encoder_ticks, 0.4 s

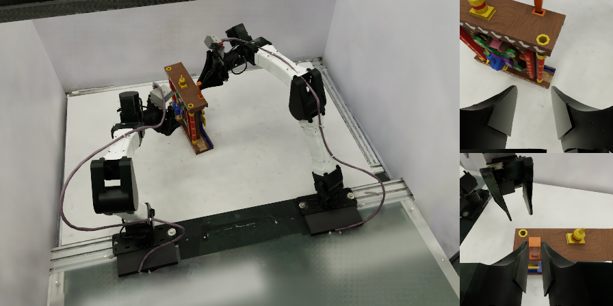R joints 24 123 120 -40 -76 -42, 390 38 284, -22 96 -18, 97 22 1, 15. L joints -9 69 45 -4 43 20, 322 151 208, 54 -77 -34, -82 -58 0, 50. Camera -595 162 1148, 61 -14 -78, -22 -98 0
2320,3448,3414,1592,1188,1564,15,1951,2834,2560,2007,2539,2275,50

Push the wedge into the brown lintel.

2320,3441,3403,1599,1194,1570,0,1951,2834,2560,2007,2539,2275,50
